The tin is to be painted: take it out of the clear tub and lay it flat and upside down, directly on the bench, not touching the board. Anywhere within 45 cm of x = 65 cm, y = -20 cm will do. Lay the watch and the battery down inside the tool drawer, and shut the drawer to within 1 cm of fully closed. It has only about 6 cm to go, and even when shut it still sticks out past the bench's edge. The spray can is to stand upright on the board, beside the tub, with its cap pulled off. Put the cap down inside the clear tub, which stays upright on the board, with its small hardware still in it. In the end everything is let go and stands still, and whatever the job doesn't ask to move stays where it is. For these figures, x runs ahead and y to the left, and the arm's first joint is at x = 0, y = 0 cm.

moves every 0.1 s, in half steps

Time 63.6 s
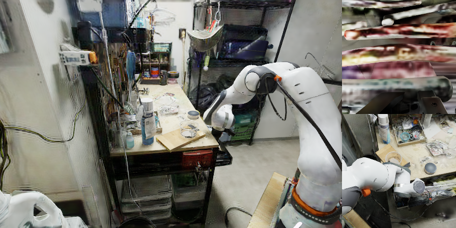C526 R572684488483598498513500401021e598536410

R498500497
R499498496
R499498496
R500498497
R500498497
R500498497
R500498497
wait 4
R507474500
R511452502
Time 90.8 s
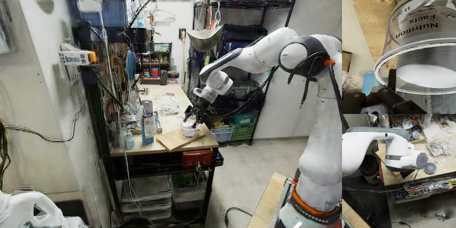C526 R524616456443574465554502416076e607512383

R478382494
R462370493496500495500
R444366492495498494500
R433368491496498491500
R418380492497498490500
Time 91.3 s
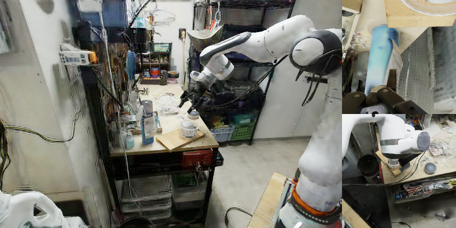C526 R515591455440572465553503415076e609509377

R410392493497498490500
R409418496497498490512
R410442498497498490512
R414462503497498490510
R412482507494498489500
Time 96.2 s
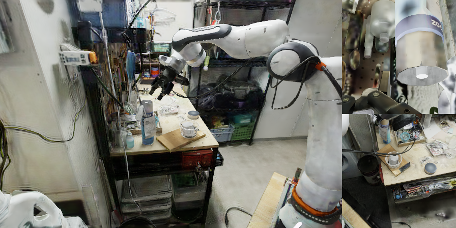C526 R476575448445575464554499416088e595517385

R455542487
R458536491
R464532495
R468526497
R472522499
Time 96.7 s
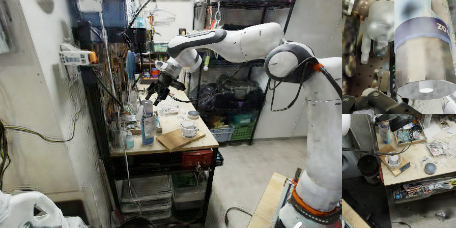C526 R472580446445575464554499416088e593518385

R472520499
R472518499
R472518499
R472516499
R473516501
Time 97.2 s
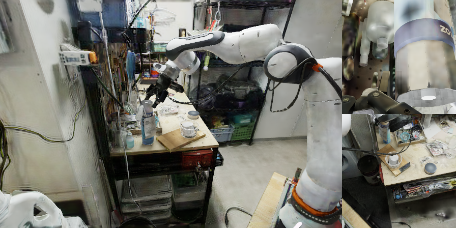C526 R470583445445575464554499416088e592518385

R477512503
R480510503
R481506505
R481506505
R481504505500500503460
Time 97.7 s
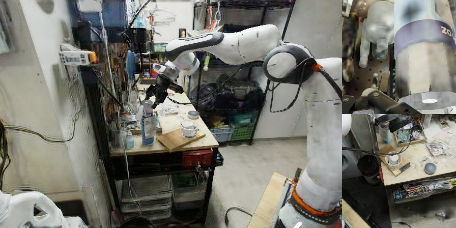C526 R470584444445575464554499416088e592519385

R481504505500500503460
R484504505500500503460
R486502505500500503460
R489498506500500503460
R494498505500500503460
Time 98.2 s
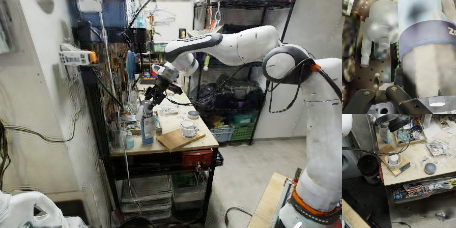C526 R468584444445575464554500416064e591519385

R494498505500500503460
R495498504500500503460
R495498504
R496498505
R498498504
R498498504
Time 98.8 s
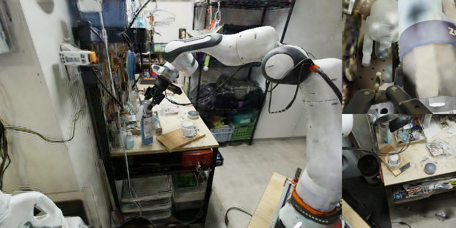C526 R468584445444575464554500416064e591520386

hold
hold
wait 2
R502486499
R502474499
R502450499
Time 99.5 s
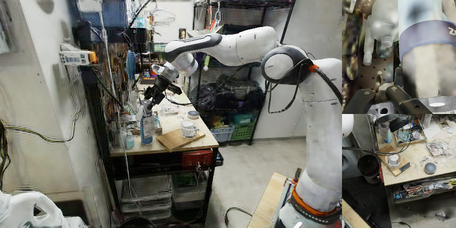C526 R467584445444574464554500416064e590520386

R503426498
R522422496
R544426489
R576448485495500494490
R601464481494500492490
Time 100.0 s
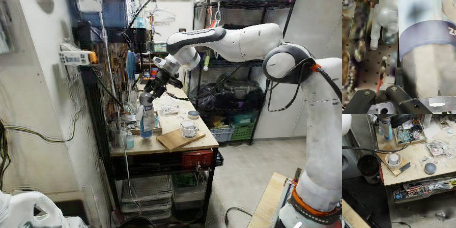C526 R469575448442573465554503416064e593519386

R590478477494500492490
R601486471495500494490
R607488466496500495490
R591488464
R599484462
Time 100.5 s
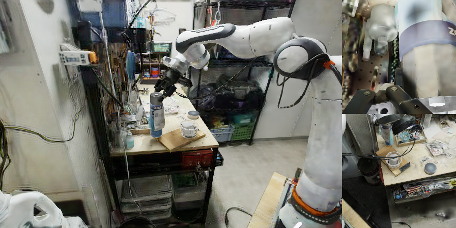C526 R482575449443574465554502416064e599514382

R601482461
R592482463
R586490465
R576496465
R565500466
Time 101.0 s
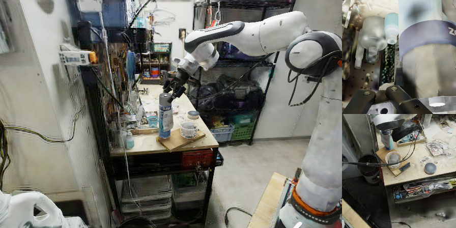C526 R493577448443575465554502416064e604510377

R550504467
R539504468
R528502471
R523498475
R520498477
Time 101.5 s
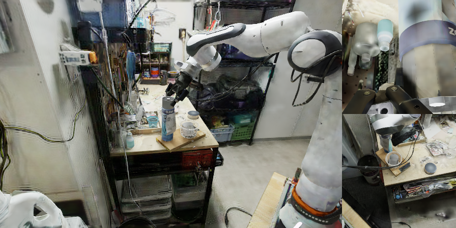C526 R496580446444575464555501416064e605509376

R521500479
R521502479
R520506480
R521508481
R521508481
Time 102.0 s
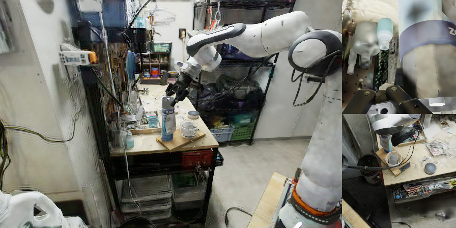C526 R496580446443574464555501416064e605509376

R521508481
R521508481
R522508483
R521508481
R519508483
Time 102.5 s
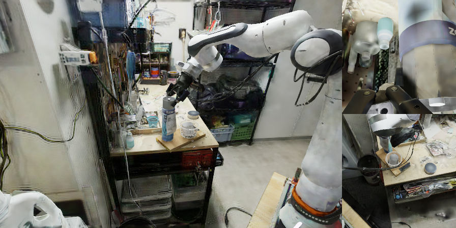C526 R497580445442574465554502416064e606509375

R516508485
R510508490
R507508492
R504508495
R502508496
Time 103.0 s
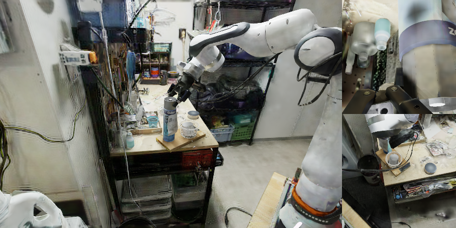C526 R499580444442574465554502416064e607508373

R502508496498500497525
R502508496498500497525
R502508496498500497525
R500502500499500496518
R496490505502500499509
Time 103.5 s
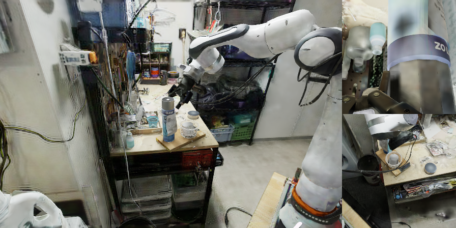C526 R500583443443574463554499416088e607508373

R495486506
R495486506
R496488508
R496492505
R498496504
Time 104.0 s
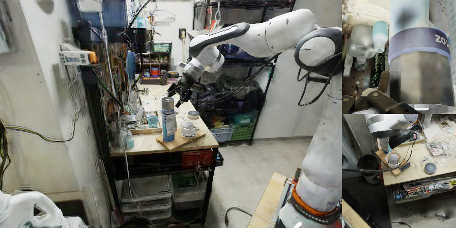C526 R499581444443574465554501416089e607508373

hold
hold
hold
R509490506
R520476513
R541448527
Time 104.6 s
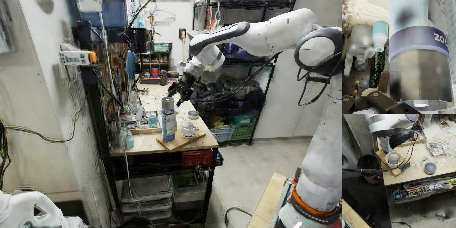C526 R500580444444575464554500416089e607508373

R557424539
R559422538
R553428533
R532456519
R513478508
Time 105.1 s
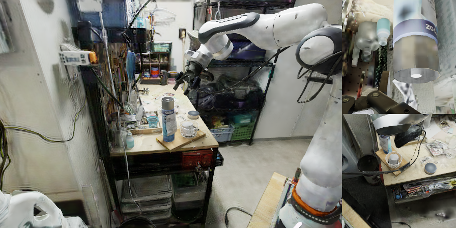C526 R509567451444575465553500416089e610507373

R503494500
hold
hold
hold
hold
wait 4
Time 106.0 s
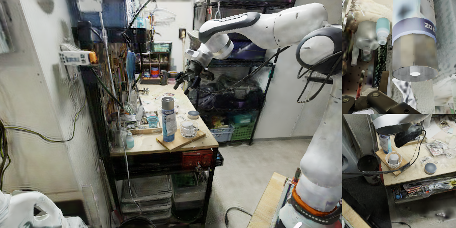C526 R509567451444575464554500416089e610507373

hold
hold
hold
hold
hold
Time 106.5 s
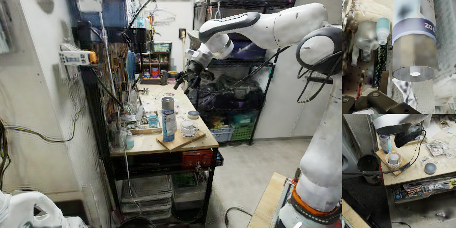C526 R510567451444574464554500416089e610507373

done
